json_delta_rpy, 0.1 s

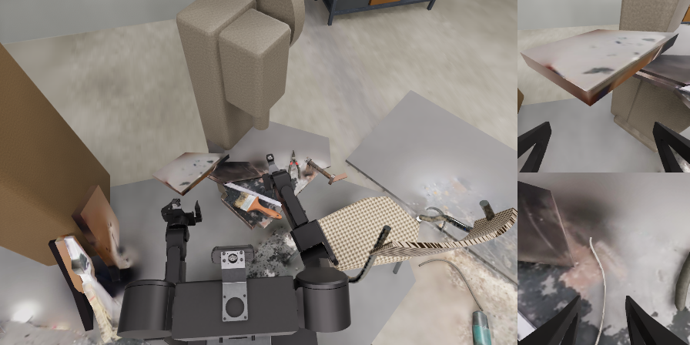R 546 -144 24, 50 11 -86, 23 -97 1, 43. L 442 217 56, 92 -3 -38, -2 -100 1, 99. Camera -102 -47 1205, 50 -3 -86, -7 -100 0

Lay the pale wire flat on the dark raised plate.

{"right": {"position": {"x": -0.5, "y": 0.8, "z": -1.4}, "grip": 0.44}}
